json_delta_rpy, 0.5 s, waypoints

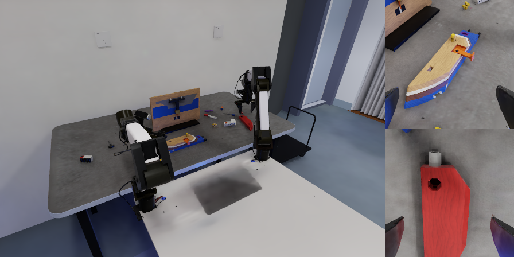R 357 -508 64, 0 -2 -100, -28 -96 2, 75. L 208 164 172, 44 -76 -48, -86 -50 0, 88. Camera -577 430 666, 75 -43 -49, -50 -87 0

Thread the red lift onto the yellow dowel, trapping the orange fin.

{"right": {"position": {"x": 0.1, "y": 1.3, "z": -46.4}, "rotation": {"roll": 0.5, "pitch": -0.7, "yaw": 0.0}, "grip": 0.87}, "left": {"position": {"x": 0.0, "y": 0.0, "z": -0.1}, "rotation": {"roll": 0.0, "pitch": 0.1, "yaw": 0.0}, "grip": 1.00}}
